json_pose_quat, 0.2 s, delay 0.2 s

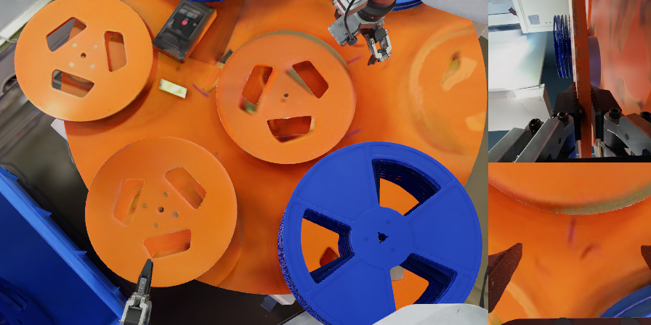R 518 -377 70, 0 3 -100, 99 11 0, 100. L 326 171 69, 76 -65 3, 3 -1 -100, 8. Camera 178 54 1206, 20 -11 -97, -48 -88 0
{"right": {"position": [0.518, -0.377, 0.070], "rotation": [0.011, -0.666, -0.745, -0.009], "gripper": 0.100}, "left": {"position": [0.326, 0.171, 0.069], "rotation": [0.304, -0.291, 0.633, -0.650], "gripper": 0.008}}

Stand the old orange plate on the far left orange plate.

{"right": {"position": [0.518, -0.377, 0.071], "rotation": [0.012, -0.667, -0.745, -0.009]}, "left": {"position": [0.327, 0.171, 0.073], "rotation": [0.306, -0.290, 0.630, -0.652], "gripper": 0.000}}
